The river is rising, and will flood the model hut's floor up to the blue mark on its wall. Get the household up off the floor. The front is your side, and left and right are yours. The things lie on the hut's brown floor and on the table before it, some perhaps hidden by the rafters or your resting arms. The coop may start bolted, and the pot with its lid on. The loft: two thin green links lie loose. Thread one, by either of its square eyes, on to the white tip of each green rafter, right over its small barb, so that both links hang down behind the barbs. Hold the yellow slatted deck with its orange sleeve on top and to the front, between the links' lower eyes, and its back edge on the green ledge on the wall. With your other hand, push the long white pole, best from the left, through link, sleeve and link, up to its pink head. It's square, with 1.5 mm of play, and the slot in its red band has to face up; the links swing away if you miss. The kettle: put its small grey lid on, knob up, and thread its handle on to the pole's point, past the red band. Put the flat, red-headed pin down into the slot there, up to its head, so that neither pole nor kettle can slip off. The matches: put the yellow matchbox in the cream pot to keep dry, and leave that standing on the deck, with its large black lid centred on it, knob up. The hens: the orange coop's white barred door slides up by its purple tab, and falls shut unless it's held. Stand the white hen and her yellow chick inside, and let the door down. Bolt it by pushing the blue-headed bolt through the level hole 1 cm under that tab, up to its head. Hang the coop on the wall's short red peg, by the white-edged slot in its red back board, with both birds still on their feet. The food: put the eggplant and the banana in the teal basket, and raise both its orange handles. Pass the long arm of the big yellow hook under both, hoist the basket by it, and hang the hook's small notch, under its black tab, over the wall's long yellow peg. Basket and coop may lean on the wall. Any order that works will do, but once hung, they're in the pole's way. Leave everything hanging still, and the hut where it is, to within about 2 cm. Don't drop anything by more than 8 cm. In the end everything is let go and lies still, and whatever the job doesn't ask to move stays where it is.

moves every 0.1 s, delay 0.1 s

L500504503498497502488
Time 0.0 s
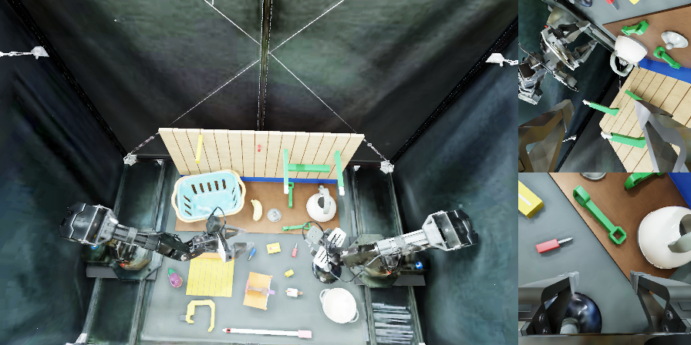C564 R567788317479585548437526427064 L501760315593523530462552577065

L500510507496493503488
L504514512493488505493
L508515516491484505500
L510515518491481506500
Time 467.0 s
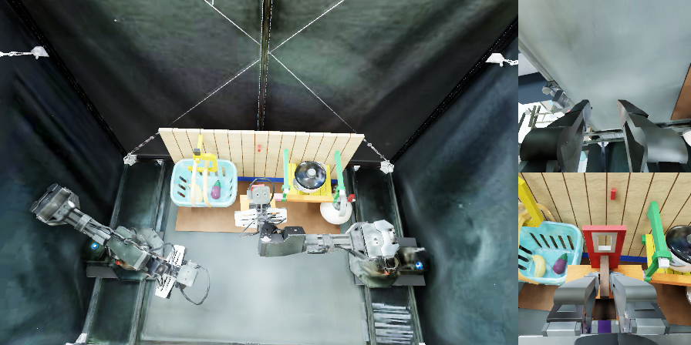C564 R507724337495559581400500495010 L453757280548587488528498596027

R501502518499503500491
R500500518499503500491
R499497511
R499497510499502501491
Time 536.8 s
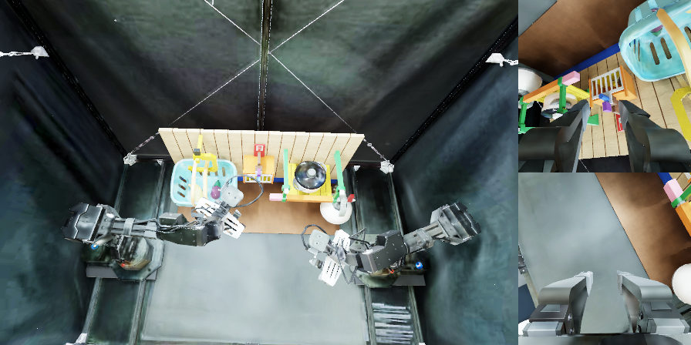C564 R550732293455586524453501412029 L486725328531575558419489558030

L481511468495513503500
L482512467495513503500
L482513465495515504500
L484512469495513504500
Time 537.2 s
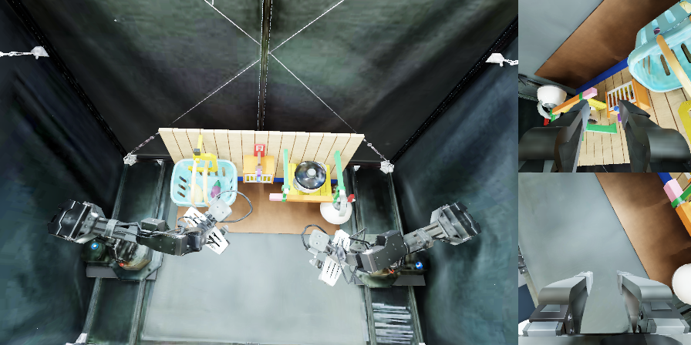C564 R550732293455586524453501412029 L479726317539579548430492571030

L484513467495513504500
L484513467495513504500
L486512469495513504500
L492511480497508503500
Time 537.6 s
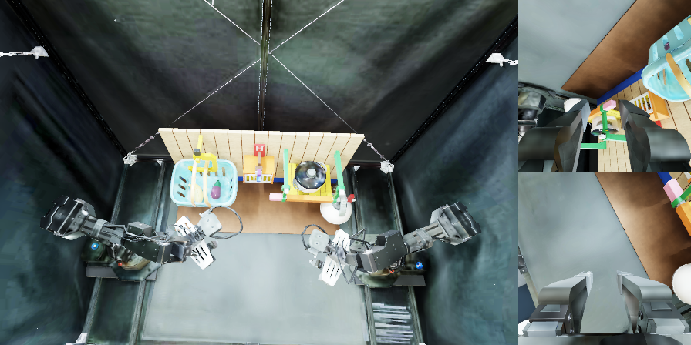C564 R550732293455586524453501412029 L472728305544582536443495582030

L494510484498506503500
L493510483498507503500
L493510482498507503500
L495510484498506503500
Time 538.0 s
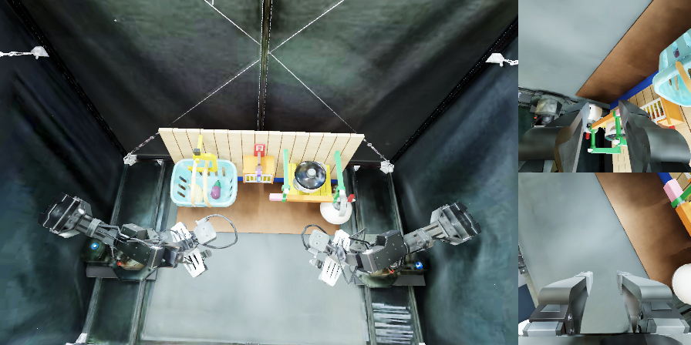C564 R550732293455586524453501412029 L469729299546584529450497587030

L496510488498505504500
L497509490499504504500
L497509490499503503500
L497510490499503503500
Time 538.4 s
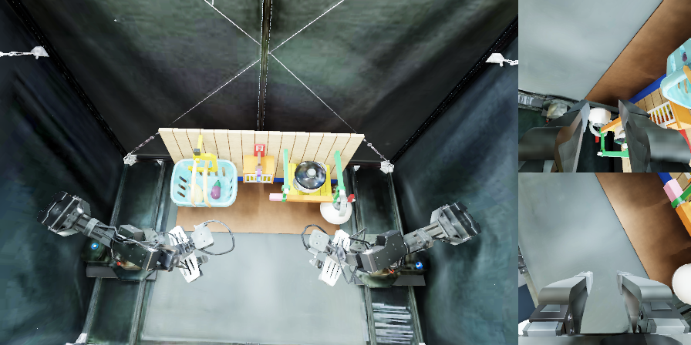C564 R550732293455586524453501412029 L468729296547585525455499589030

L497509490499503503500
L498509491499503503500
L499508495500502503500
L500507497
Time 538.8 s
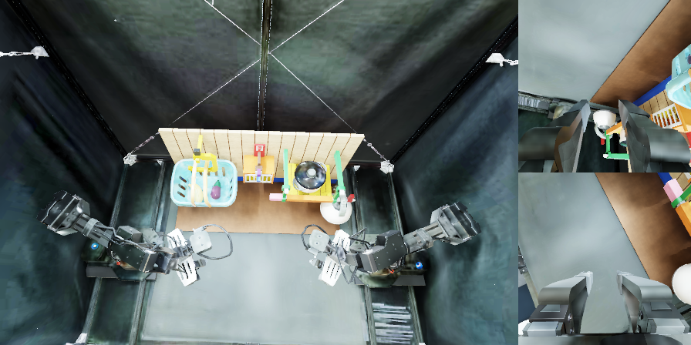C564 R550732293455586524453501412029 L466730293547585522458500591030

L500508498
L501507498
L500508498
L501507498
L501505499
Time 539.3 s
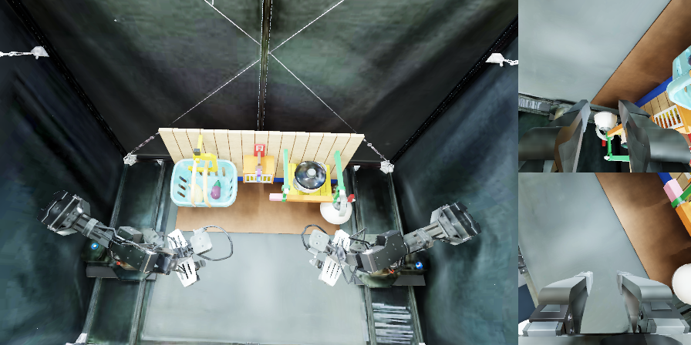C564 R550732293455586524453501412029 L466731293546586522459499591030

L500503499
hold
hold
hold
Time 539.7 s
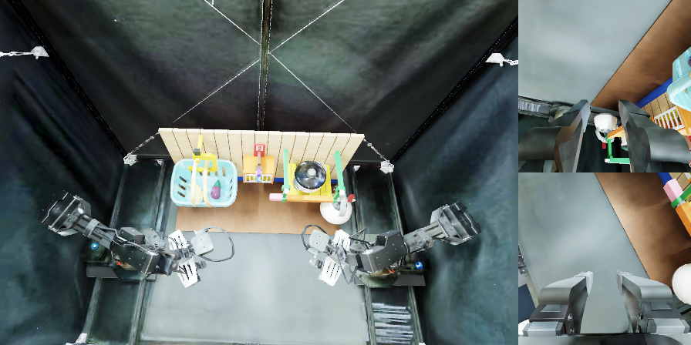C564 R550732293455586524453501412029 L466732293546586522459499591030

hold
hold
hold
hold
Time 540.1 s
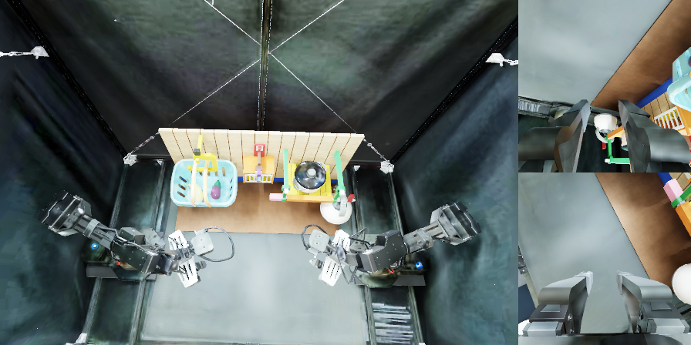C564 R550732293455586524453501412029 L466732293545586522459499591030

hold
hold
hold
hold
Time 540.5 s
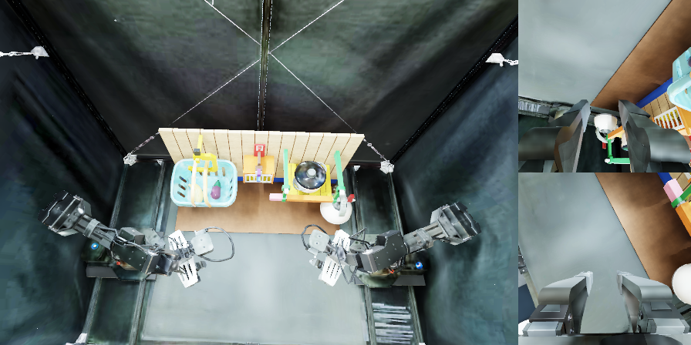C564 R550732293455586524453501412029 L466732293545586522459499591030

hold
hold
hold
hold
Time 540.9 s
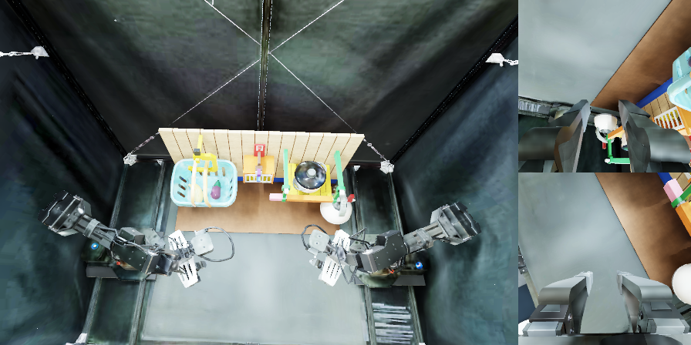C564 R550732293455586524453501412029 L466732293545586522459499591030

done
